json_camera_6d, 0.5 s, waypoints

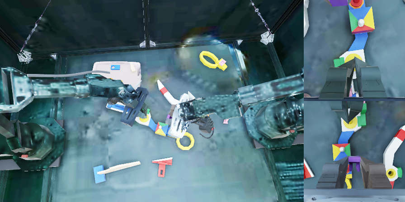R 66 66 733, -31 23 92, 34 -88 34, 21. L -29 60 775, 33 48 82, -41 85 -33, 0. Camera 795, -1 -37 -93
{"right": {"position": [0.066, 0.066, 0.733], "rotation": [-0.884, -0.424, -0.195, 0.345, -0.875, 0.339], "gripper": 0.021}, "left": {"position": [-0.029, 0.060, 0.775], "rotation": [0.849, 0.232, -0.474, -0.415, 0.849, -0.328], "gripper": 0.000}}

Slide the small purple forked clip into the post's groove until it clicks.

{"right": {"position": [-0.001, 0.089, 0.758], "rotation": [-0.910, -0.352, -0.220, 0.265, -0.900, 0.347], "gripper": 0.010}, "left": {"position": [-0.032, 0.061, 0.782], "rotation": [0.851, 0.232, -0.471, -0.414, 0.849, -0.329], "gripper": 0.000}}
